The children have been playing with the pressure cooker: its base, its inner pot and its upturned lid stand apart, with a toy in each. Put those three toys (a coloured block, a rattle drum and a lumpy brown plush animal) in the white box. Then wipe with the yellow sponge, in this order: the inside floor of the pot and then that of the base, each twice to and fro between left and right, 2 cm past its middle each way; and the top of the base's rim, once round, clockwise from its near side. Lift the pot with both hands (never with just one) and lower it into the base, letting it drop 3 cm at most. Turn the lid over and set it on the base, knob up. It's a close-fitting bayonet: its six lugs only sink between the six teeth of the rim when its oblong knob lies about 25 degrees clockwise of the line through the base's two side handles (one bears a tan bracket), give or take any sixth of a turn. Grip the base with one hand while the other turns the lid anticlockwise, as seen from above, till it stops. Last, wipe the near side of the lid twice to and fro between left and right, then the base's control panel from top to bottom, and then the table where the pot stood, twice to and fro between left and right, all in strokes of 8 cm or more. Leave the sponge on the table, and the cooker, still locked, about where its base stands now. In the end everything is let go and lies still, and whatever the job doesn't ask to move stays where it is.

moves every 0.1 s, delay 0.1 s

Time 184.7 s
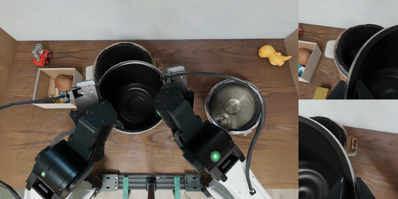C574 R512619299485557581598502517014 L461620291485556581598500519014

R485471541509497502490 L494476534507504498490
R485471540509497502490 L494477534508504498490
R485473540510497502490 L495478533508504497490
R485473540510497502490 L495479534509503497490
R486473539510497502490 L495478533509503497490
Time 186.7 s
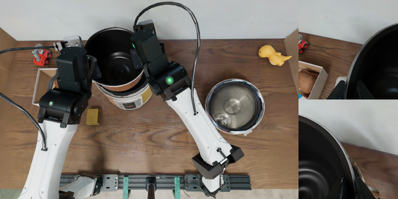C574 R494628338477556580597502526014 L443628325476555580596503527014

R507471506509500501490 L507479504508503496490
R507470505509500501490 L507478503508503497490
R507470505509500500490 L507478503508503497490
R507470505509500501490 L507478503508503496490
R507470505509500501490 L507478503508503496490
R506473504508500500490 L506480502507503496490
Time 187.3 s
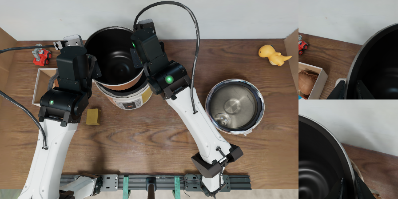C574 R494627339477555581597502526014 L443627326476554581596502527014

R506477502506500500490 L506483500505503497490
R504481501504499501490 L505486498504502497490
R503486500503499501490 L504489497503502498490
R502490500 L503493497502502498490
R502494500 L502495497
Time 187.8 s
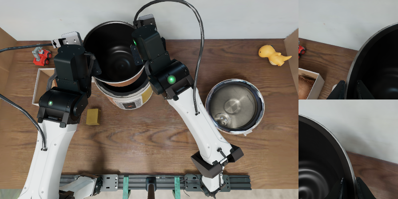C574 R495622340478551583597499526014 L444624327478550584596499526014

R502494500 L502495498
R501496500 L502496498
R501496500 L502496498
R501497499 L502497498
L502498499
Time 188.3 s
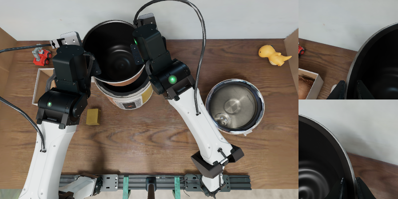C574 R495621340477550583596499527014 L444623326478549584596498527014

L502499499
L502499499
L502499499
L502499499
R502499500 L502499499
R502499500 L502499499
R502499500 L502499499
R502499499 L502499499
R502499499 L502499499
R499514500496500500490 L503513501496501499490
R497529501492499499490 L503527502493501498490
R497530501491498499490 L503528502493501498490
R498540503489499499490 L503538504490501498490
R497549505488499498490 L502545506488500499490
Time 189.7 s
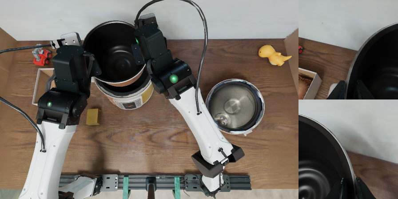C574 R495622340475552582596501528013 L445624326480551584597496526014

R497558507487500497490 L502552508486500500490
R499563508486500496490 L502559510485500500490
R501557505489501496490 L502562508487500500490
R501549502492500497490 L500563506488500500490
R501550499494501498490 L499558502491500501490
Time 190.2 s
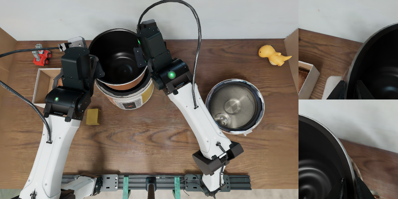C574 R495634341474559576596505529013 L445635328480557579596497526014

R505546497496502498490 L502551500494500500490
R506543496497502497490 L503549499495501500490
R504539494498502497490 L502545497496500500490
R503528494498501498490 L501534496496500501490
R503523493498501498490 L501530496496500501490
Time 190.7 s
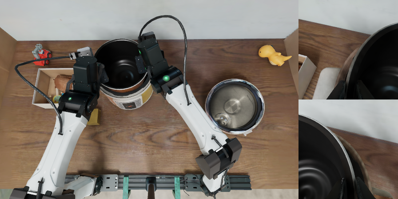C574 R495650343474561575596505529013 L445651329481560578596497526014

R503519494 L501526497
R503519494 L501527497
R503517493 L501525497497500501490
R503515495499502497490 L501522498497500501490
R503514497500502497490 L501519499497500502490
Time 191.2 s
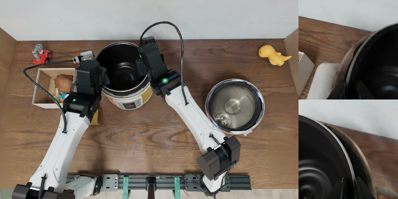C574 R495655343474561575596506529013 L445656329481560578597497526014

R503515499500503497490 L501518500497501502490
R504517499499503496490 L502519501497501502490
R505520500499504496490 L503521501496501502490
R505521499498504496490 L503522500495501502490
R505522498497504495490 L503523499495501502490
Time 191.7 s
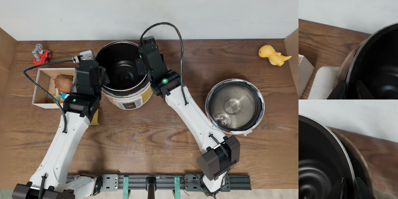C574 R495655344473559576595506529013 L444655330481558579597497526013

R505522498497504495490 L504523499495501502490
R506522498497504495490 L504523499494501502490
R505522498497504495490 L504524499494501502490
R505522498497504495490 L504523499495501502490
R505520498497504495490 L503522499495501502490
R505519498498504495490 L503521499495501502490
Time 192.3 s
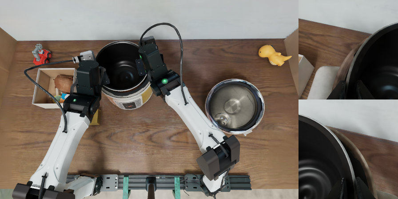C574 R495655344473559576596506529013 L444656330481558579597497526013

R505519499498504496490 L503520499495501502490
R505519498498504496490 L503520499495501502490
R505518498498504496490 L503519499495501502490
R505517499498504495490 L503519499495501502490
R505516499498504495490 L504518500495501502490
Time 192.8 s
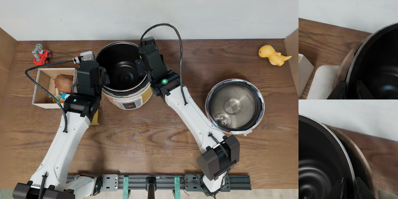C574 R495656344473559576595506529013 L444656330481558579597497526013

R505516499498504495490 L503518500495501502490
R505516499498504495490 L503518500496501502490
R505516499498504495490 L503518500496501502490
R505516499498504495490 L503518499495501502490
R505516499498504495490 L503518499495501502490
R505516499498504495490 L503518500495501502490
R505516499498504495490 L503518500495501502490
R505516499498504495490 L503518500496501502490
R505516499498504495490 L503518500496501502490
R503511501499501496490 L502517498495499502490
R501507504500498496490 L501516496496498502490
R500507504500498496490 L501516496496498502490
R500506505500498497490 L500514495496497502490
R500504507501497497490 L499513493497496502490
R500507506500497497490 L499514494496496502490
R499510505500498496490 L499515495496496502490
R498513504499499496490 L498516495496496503490
R498515503499499496490 L498517496496496503490
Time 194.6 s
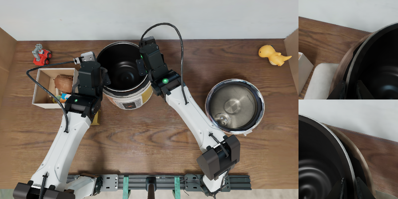C574 R495656344473559576595505530013 L445657329481559579596496527013

R497517502498499496490 L498518496496496503490
R497517502498500496490 L498517496496496503490
R497517502498500496490 L498517496496496503490
R498516502498500496490 L498517496496497503490
R498516502498500496490 L498517496496497503490
R498516502498500496490 L498517496496497503490
R499513502499500497490 L499514497496497503490
R500511502499501497490 L500511498497498503490
R500511502499501497490 L500510499497498503490
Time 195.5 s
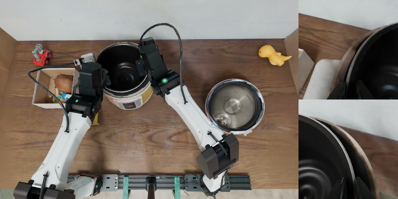C574 R494658344472560575595505532013 L444659329479560577596496528013

R500510502499501497490 L500510499497498503490
R501508502500502497490 L500507499498499503490
R501507501 L500505500
R501507501 L500505500
R501507501 L500504500
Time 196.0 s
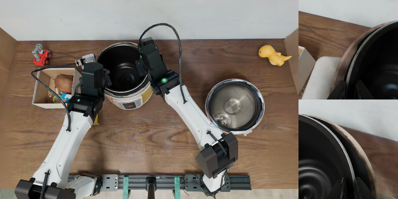C574 R494659344472560575594503533013 L444660328477561576595498530013

R501507500 L500503500
R501507500 L499502500
R501507500 L499502500
R501507500499503500490 L500502500
R501507500499503500490 L500502500
R501507500498503500490 L499502500
R501507500498503500490 L500502500
R501507500499503500490 L500502500
R501507500499503500490 L500502500
R501507500498503500490 L500502500
R501507500498503500522 L499502500499500500521
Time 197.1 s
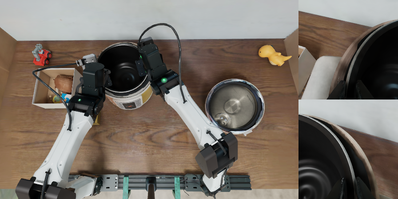C574 R494659345472560575594502533013 L444661328477561576595499530013

R501506500498503500522 L500502500499500500521
R500506498498502501515 L498501500500498498515
R494505493496499503500 L490499502502494495500
R492503492496497503500 L490498502502493495500
R492502492497497503500 L491498501502494495500
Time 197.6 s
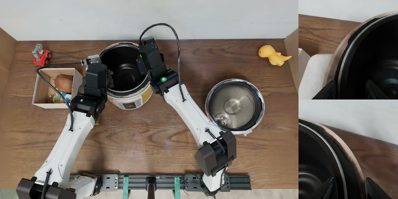C574 R496659347477560577596499529033 L447661328479562576597504524033

R492491492498497503500 L494483504504495494500
R493480492498497504500 L496468506506496494500
R498465489500498506500 L495464505506497493500
R501453486502497508500 L494463505507498493500
R504451481502497508500 L492470501505498493500
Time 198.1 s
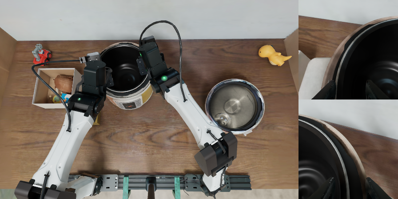C574 R497659344477564574596502529033 L449657328482562576598502522033

R513453476501499509500 L491470497505499493500
R523459472500502510500 L493468495505500492500
R532474468498504510500 L494466494505501492500
R535490465494505509500 L496472491504503492505
R534499466493505509500 L496479488503504491505
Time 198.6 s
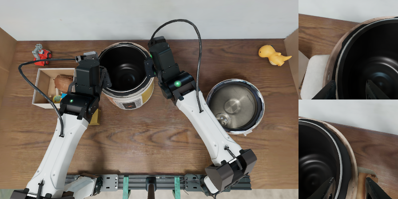C574 R504649336474564573596510525033 L449653325490565575598496517034

R533500466493505510500 L497486485501505490500
R523497473496503508500 L496491489501502492500
R522497473496503509500 L498495488500503492500
R524501470495504510500 L499497486499503491500
R531504467494506510500 L498495484499504490500
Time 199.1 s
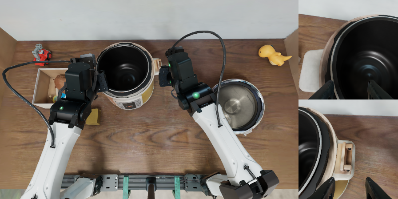C574 R517651326474567570597520516033 L451650320503566575599487508037

R522499474496504509500 L497492488500502491500
R520501474496504509500 L498492488500503491506
R523507470495505509500 L499495487499503490506
R529511466494507510500 L500495484499504489500
R520504474496504508500 L499494488500502491500
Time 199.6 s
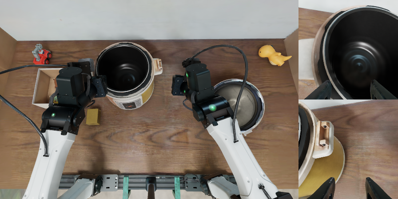C574 R529654316475570567595530504033 L453649315516567572597477500042

R519504474496504509500 L500494488500503491500
R522509471495505509500 L500495487499503490500
R528514466494507510500 L500496484498504489500
R518508474497505508500 L499495488499502491500
R516508474497505509500 L501494488500502490506
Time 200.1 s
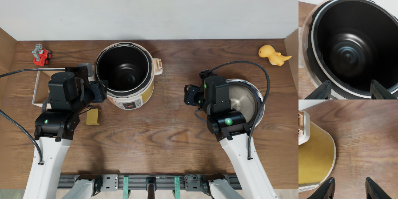C574 R540657307476571566592539492033 L456648309529566569594467493042

R519512471496506509500 L501495487499503489506
R526515467495508510500 L501495484498504488500
R517510475496505508500 L500495489499502491500
R515511475497506509500 L502495488499503490500
R518514472496507510500 L502496486498503489500
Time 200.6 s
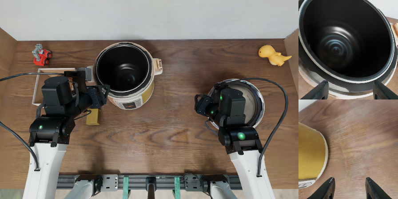C574 R550661298477572566586547479033 L458647305541564565589457486047

R524517467496509511500 L502496483497504488500
R524516467497510511505 L503494483498504487506
R522518467497510511505 L504493483498505486506
R519518469497509511500 L504494483497505487500
R519519470497510511500 L505494482497505486500
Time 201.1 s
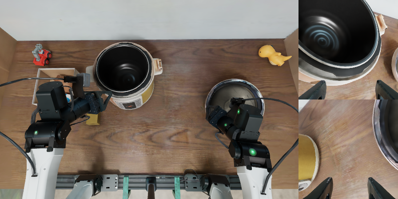C574 R563667287481572567575554462038 L461646298554560559581445481053

R519520469498511511500 L506494481497505485500
R515518473498510510500 L504494483497504486500
R515518473499510510500 L505493483497505486505
R517520473499510510500 L505493482496505485505
R512519477500507509500 L504494484497504487500
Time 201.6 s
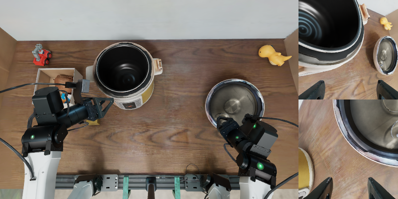C574 R575674275488573568558561445038 L464645291568553551570432478056

R511519479501507509500 L505493483497504486500
R513521478501509510500 L505493481496505485500
R509519481501507508500 L503494485496504487500
R509520483502508508500 L503493486497504487505
R512523483503510509500 L503493485497504486505
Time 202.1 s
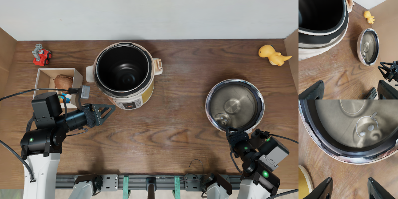C574 R585681266494573568538565434038 L467644285579544542556421477058

R509520486503508508500 L502494487497502488500
R509520489504507508500 L502494488497502489500
R510520491505507508500 L501494489497502489500
R508520492505506507500 L500495491496501490500
R505519495505504507500 L499495492497500492500
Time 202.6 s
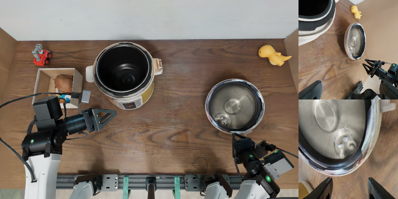C574 R593689260500571570517569430038 L469644280587535536544413477061

R504516497505503505500 L498495493497500493500
R503514498505502504500 L498496494497500494500
R499511499505500504500 L497497497498499495500
R499508499504500503500 L497498498498498496500
R499505500503499501500 L497500498497498497500
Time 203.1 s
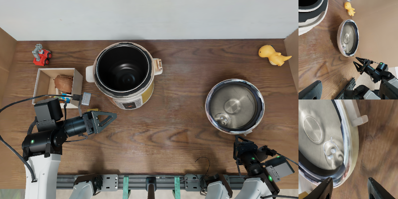C574 R597695258502569572506572431038 L470643277590530533538410478061

R501503501503499500500 L497499499497498497500
R502503501502500500500 L497499499497498498500
R503502501 L498500498496497498500
R502501501502500500500 L498500499497497498500
L497500499497497498500
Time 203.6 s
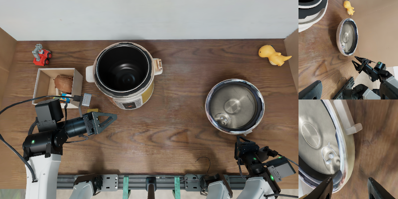C574 R600696258503569572504572431038 L470643277590530532537410479061

R499498501503499499500 L497499500497498498500
R499498501503499499500 L497499500497498498500
R499498501503499499500 L497499501497498499500
R497499502 L497499501498498499500
R497500501 L497499501498498499500
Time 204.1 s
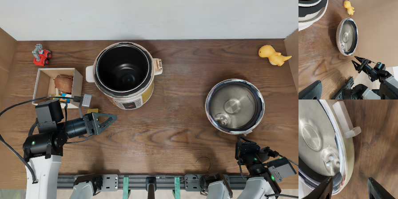C574 R600696258504569573504573431038 L470643276590530532537409480061

R496501500 L497499501
R497502500 L498499501
R498501500
hold
hold
